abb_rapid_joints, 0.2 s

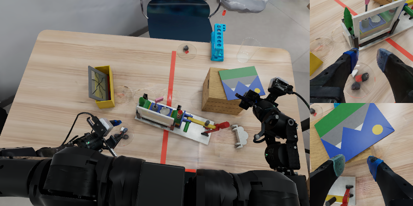R joints -5 39 5 105 53 -22 -51, 334 -257 189, 70 4 -71, -23 -93 -28, 33. L joints 2 -74 67 101 -43 6 -32, 194 161 138, 67 -60 -43, -68 -74 -2, 27. Camera -6 22 863, 38 5 -92, 13 -99 0
T_ROB_R: MoveAbsJ [-5.2,39.0,5.5,105.4,53.0,-22.1,-50.7], vmax, fine, tool0;
T_ROB_R: g_MoveTo 32.8;
T_ROB_L: MoveAbsJ [1.8,-74.4,66.7,100.8,-43.3,5.7,-32.3], vmax, fine, tool0;
T_ROB_L: g_MoveTo 27.5;

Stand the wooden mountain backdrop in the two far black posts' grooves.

T_ROB_R: MoveAbsJ [-11.0,34.0,12.8,104.2,58.0,-17.4,-43.7], vmax, fine, tool0;
T_ROB_R: g_MoveTo 31.9;
T_ROB_L: g_MoveTo 28.2;
